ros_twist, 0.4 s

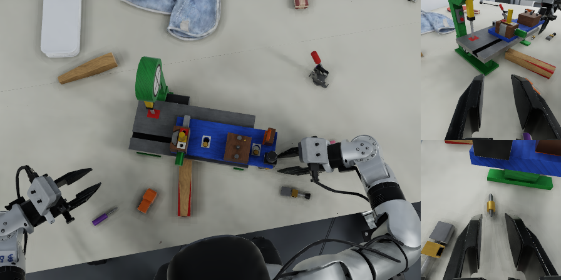R 231 -182 22, 14 86 -50, 99 -17 -1, 23. L 265 201 109, 38 -89 -26, -92 -40 0, 28. Camera 81 8 926, 25 -5 -97, -21 -98 0

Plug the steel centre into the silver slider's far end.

right_twist: {linear: {x: 0.002, y: 0.020, z: -0.012}, angular: {x: 0.00, y: 0.01, z: 0.00}}
right_gripper: {position: 0.024}
left_twist: {linear: {x: 0.000, y: 0.000, z: 0.000}, angular: {x: 0.00, y: 0.00, z: 0.00}}
left_gripper: {position: 0.029}
